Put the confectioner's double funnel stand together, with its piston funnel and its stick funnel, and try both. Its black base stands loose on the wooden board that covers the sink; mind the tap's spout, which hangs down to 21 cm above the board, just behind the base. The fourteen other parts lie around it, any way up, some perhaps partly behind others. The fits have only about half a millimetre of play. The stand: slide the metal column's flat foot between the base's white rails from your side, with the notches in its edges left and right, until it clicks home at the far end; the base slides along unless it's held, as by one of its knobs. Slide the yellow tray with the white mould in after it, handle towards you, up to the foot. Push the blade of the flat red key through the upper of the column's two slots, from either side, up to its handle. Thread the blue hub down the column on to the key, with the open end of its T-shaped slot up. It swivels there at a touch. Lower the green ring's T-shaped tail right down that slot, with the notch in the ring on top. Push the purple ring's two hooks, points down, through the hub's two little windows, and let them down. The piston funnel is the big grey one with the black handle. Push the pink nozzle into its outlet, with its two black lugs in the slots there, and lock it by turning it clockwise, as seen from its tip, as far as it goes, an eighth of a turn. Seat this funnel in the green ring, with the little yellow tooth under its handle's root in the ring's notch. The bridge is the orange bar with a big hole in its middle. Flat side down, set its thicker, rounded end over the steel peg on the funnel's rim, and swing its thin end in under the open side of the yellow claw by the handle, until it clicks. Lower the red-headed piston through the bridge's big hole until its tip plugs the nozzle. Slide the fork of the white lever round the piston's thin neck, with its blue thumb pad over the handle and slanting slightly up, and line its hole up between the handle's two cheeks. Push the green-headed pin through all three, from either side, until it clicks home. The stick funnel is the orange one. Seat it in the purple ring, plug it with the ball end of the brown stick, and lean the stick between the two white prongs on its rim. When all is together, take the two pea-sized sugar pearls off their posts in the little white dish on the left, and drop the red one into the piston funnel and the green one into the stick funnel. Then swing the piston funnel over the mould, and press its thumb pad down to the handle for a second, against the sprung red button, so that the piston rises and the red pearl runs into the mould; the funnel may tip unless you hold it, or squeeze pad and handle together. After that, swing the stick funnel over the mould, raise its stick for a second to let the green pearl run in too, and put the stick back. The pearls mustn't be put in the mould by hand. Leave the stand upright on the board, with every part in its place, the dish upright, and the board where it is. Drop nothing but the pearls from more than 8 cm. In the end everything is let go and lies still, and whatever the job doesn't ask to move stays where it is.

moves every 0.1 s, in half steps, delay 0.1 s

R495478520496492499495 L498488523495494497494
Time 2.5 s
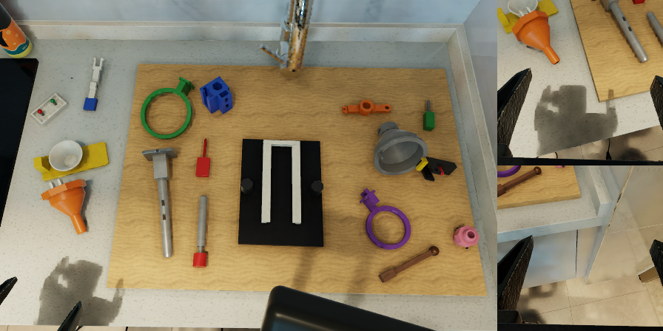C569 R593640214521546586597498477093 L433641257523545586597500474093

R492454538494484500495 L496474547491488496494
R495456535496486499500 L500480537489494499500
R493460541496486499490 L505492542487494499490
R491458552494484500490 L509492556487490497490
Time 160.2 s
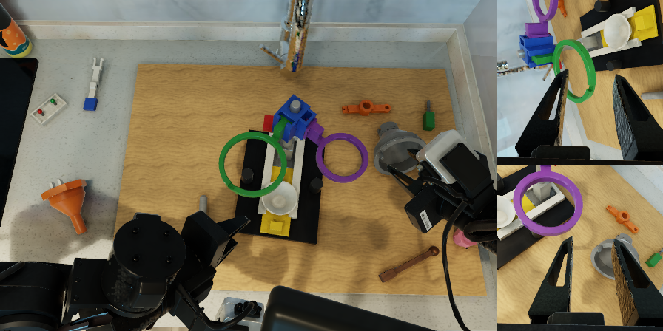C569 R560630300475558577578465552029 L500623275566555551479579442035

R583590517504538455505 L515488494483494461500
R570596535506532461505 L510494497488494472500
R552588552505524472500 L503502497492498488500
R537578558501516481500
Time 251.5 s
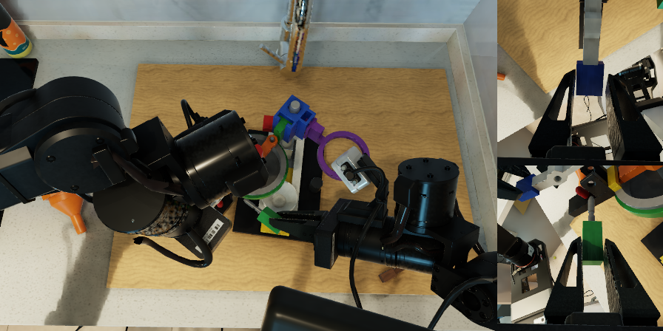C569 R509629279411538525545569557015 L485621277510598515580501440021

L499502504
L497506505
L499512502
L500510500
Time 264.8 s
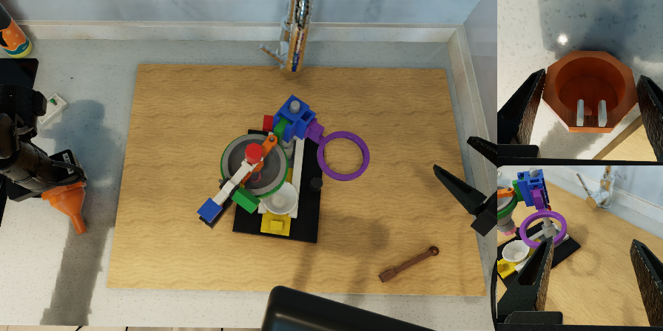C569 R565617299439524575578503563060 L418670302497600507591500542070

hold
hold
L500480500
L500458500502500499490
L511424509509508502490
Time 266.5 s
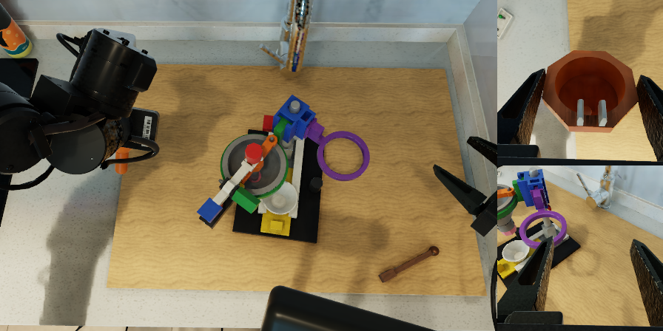C569 R565617299439524575578503563060 L466617315495574567597520485070

L611442505539524500490
L613448502539520498490
L616452499538516494490
L615460496535512491490
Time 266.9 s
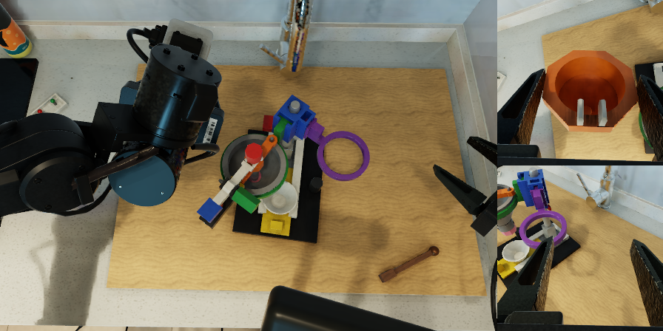C569 R565617299439524575578503563060 L485607316504556583595524479070

L612466492532510487490
L609474491529504486490
L611480488526500482490
L618492482521500480490
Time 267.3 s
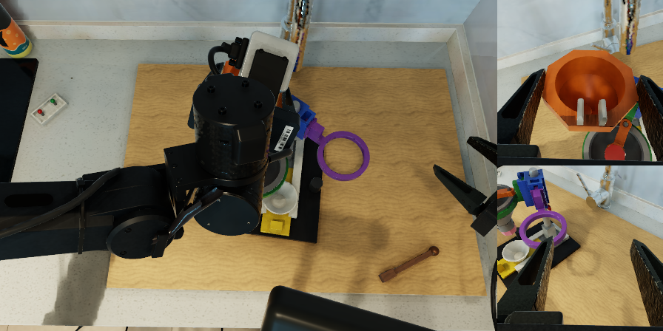C569 R565617299439524575578503563060 L509599314512533594596518481070

L623500479518498476490
L621522473512496476490
L620542469506494476490
L591572475502496485490
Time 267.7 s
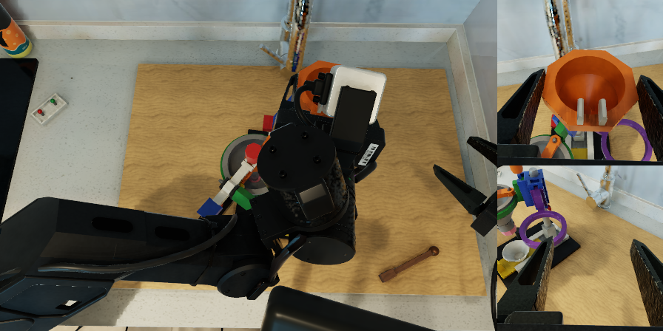C569 R565617299439524575578503563060 L531603309513524596599503485070

L562592483501498489490
L527594493
L506584500
L497566505
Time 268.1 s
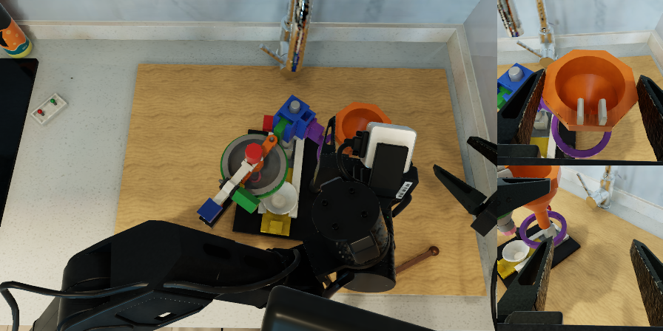C569 R565617299439524575578503563060 L537618307514523596599500486070

L495552505
L495532505
L495516505
L496506507
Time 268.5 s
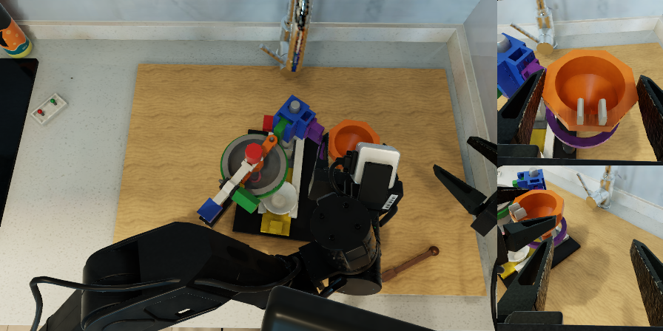C569 R565617299439524575578503563060 L537626307514524596599501486070

L496506507
L494502508
L496498507
L496494507
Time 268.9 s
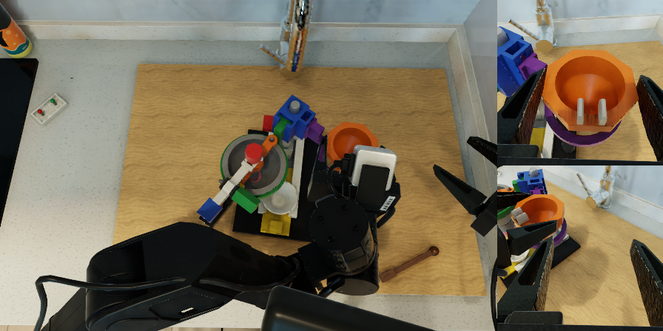C569 R565617299439524575578503563060 L537628307514524596599501486070

L496492507
L496492507
L496492507
L495494505
L497494503
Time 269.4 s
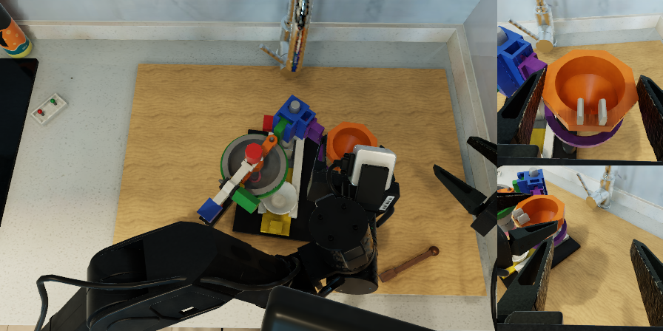C569 R565617299439524575578503563060 L537628307514523596599501486070

L499494502
L499496502
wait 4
L500502494499500502490
L501504487
L501504487499498502490
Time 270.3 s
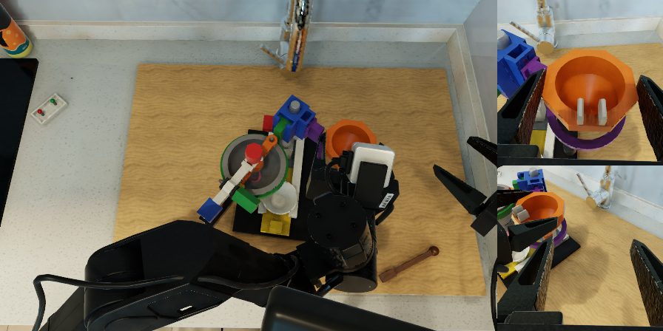C569 R565617299439524575578503563060 L536627307513523596599500487070

L500508494
L501510502501498498490
L499510504
L501514502
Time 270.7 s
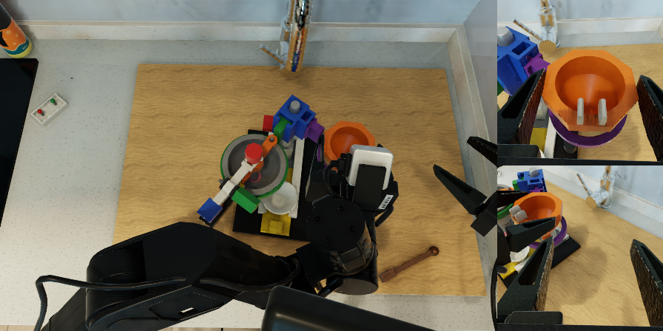C569 R565617299439524575578503563060 L536628307512523597599499488070

L502518499
L501516498
L501516498
L502514499
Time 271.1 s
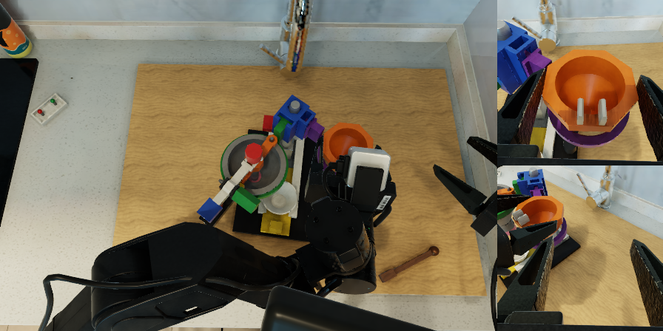C569 R565617299439524575578503563060 L536629307512523597599499488070

L500516500
L502520499
L501518498
L500520500
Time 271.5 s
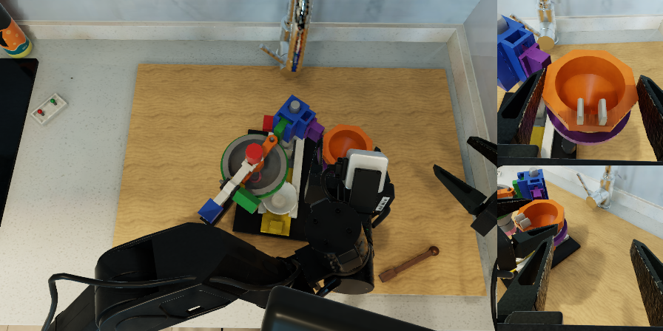C569 R565617299439524575578503563060 L536631307513522597599499487070

L500522500
L500518500
L500514500
L500508500
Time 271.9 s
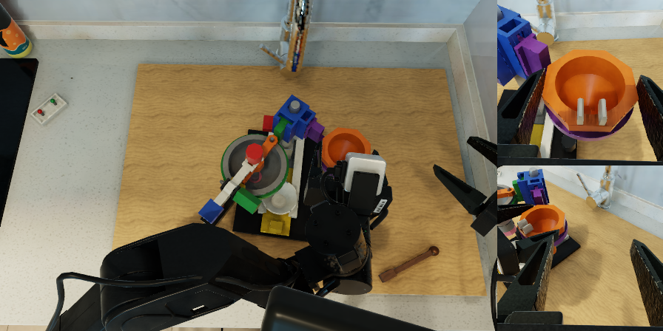C569 R565617299439524575578503563060 L536634307512523597599499488070

L500506500
L499504498
L499504498
hold
hold
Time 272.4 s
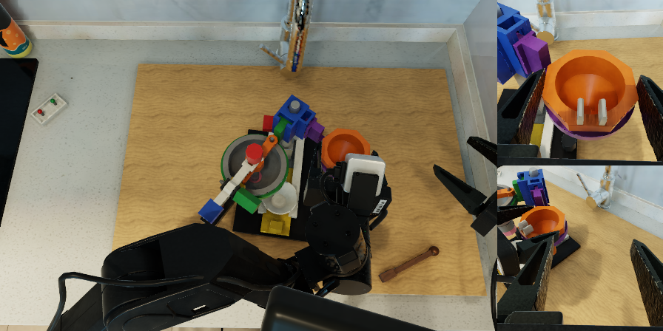C569 R565617299439524575578503563060 L536634307512523597599499488070

L500502500498500501518
L500502500498500501518
L500500500500500500513
hold
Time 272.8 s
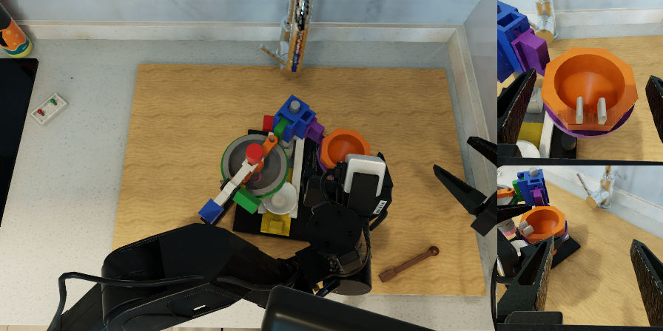C569 R565617299439524575578503563060 L536634307512523597599499488086

hold
hold
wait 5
R494506491497492488500 L497494482
R488514480496484476500 L495488466
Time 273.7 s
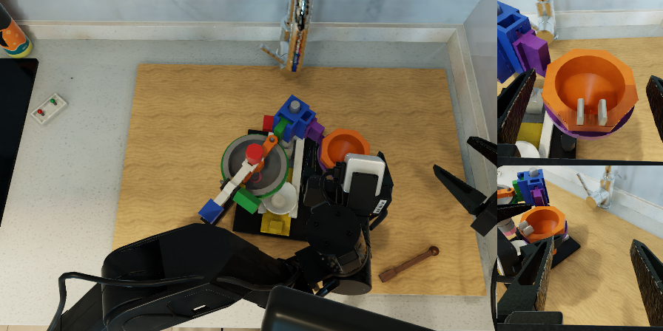C569 R565620297438529573576499565060 L535634306511523597599500489086

R486522473492476465500 L499478451501506502500
R485524469490472455500 L499470444502510501500
R484532465487470452493 L510456497509530510500
R484536463486468450493 L520446551514548519500
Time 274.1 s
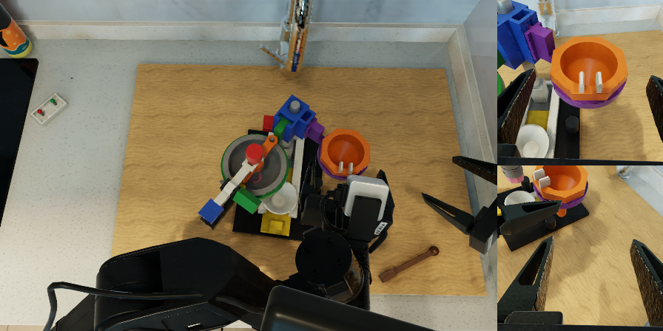C569 R563626291438551559560483578057 L538630299523521595597505476086

R484538463486466450494 L503444580508552523500
R481542462486466448500 L491442579503554520500
R481540462488466447500 L475450559496554516500
R481540460488464449500 L462458544491554513500
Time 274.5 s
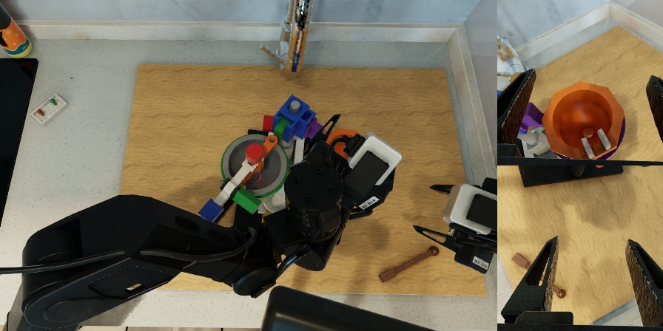C569 R561635283452578540530472591052 L540625311556526578576520438086

R481542462486464450495 L445464519482554511500
R481544462486464448495 L430466502476550511500
R481546462488464447494 L424462488475542507500
R481548462488464449500 L424462479474536503500
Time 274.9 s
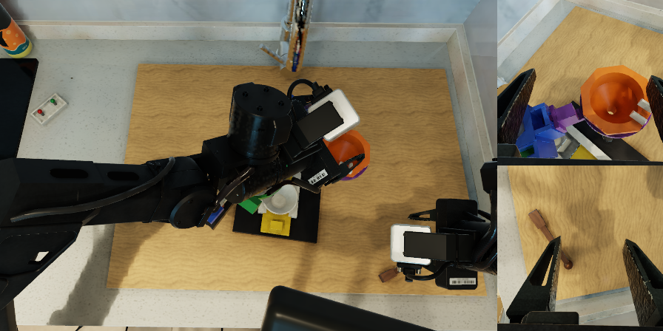C569 R559645275479595523496475597046 L529623310578543545545512411086

R483554459486464448495 L439468475479528499500
R485558459486464448500 L451472480485518498500
R486560462485466452500 L475480490493508498500
R489560466486470458500 L490488501
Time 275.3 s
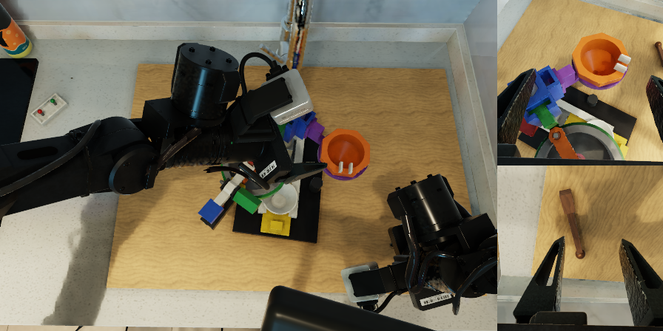C569 R558657268514598514464492593041 L520619306583548528531501405086

R496556476490478470500 L500492500
R500550485495486481500 L500496500
R501526496500494492500
R499508498
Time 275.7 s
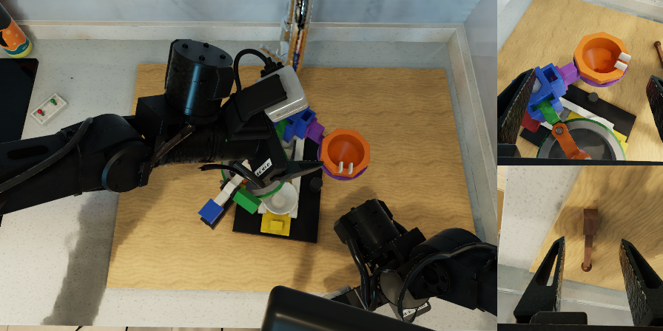C569 R557665265525596511456501590041 L520618306583548528531501405086

hold
hold
R504514505
R508524506503502503500
R510526506
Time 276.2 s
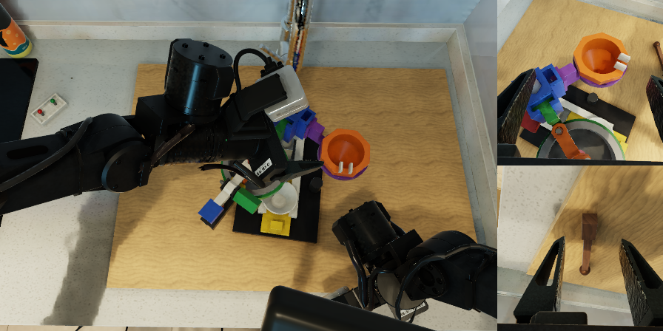C569 R558667266524596513456499590041 L520618306584547528531501405086

R509522502
R505520503
R504520501
R504516501
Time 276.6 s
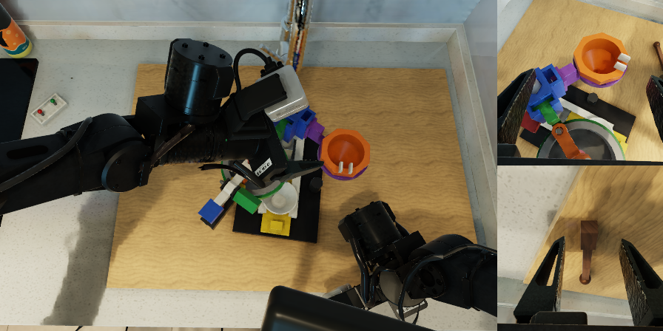C569 R559670267524596513457498590041 L520618306584547528531501405086

R504514501
R504516499
R504516499
R503510497500500500460
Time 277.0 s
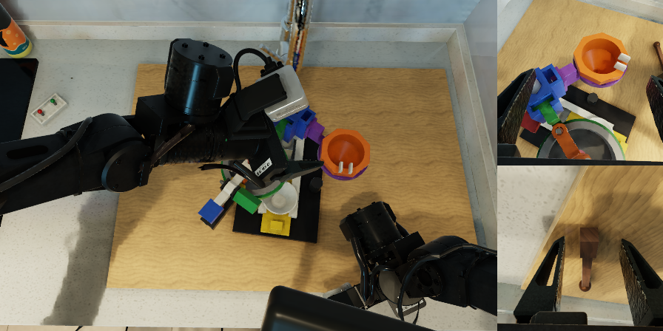C569 R560673267524596513457498590041 L520618306584547528531501405086

R502504499500500500460
R500502500500500500474
R500500500500500500487
R500500500500500500487
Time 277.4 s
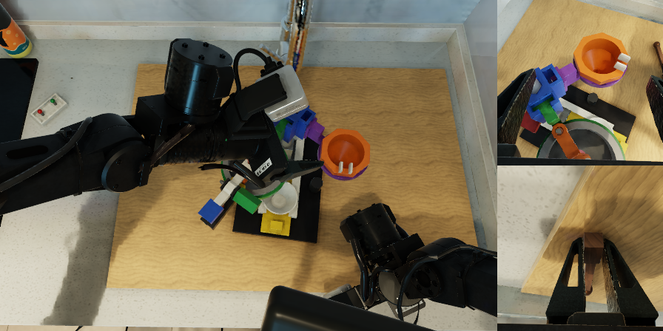C569 R560673267524596513457498590014 L520618306584547528531501405086

R500500500500500500487
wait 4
R499478502
R499458502502500501490
R492428510505502509490
R485408514505502517490
R480394526504502530490
